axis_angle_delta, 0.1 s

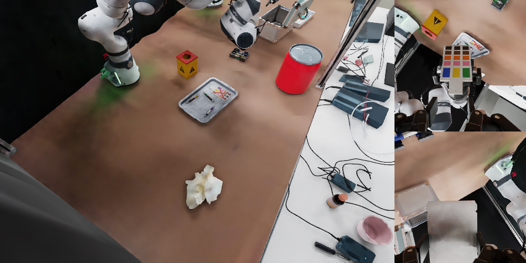R 491 3 241, -28 92 -27, -86 -12 50, 68. L 520 99 316, -6 -94 -34, 86 12 -49, 45. Camera 841 -1129 868, -29 48 -83, 86 52 0

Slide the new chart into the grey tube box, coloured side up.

right position: 0.0 0.0 0.0; rotation: 0.72 0.69 -0.09 0.1; gripper: 2.9
left position: 0.0 -0.6 -0.2; gripper: 4.6
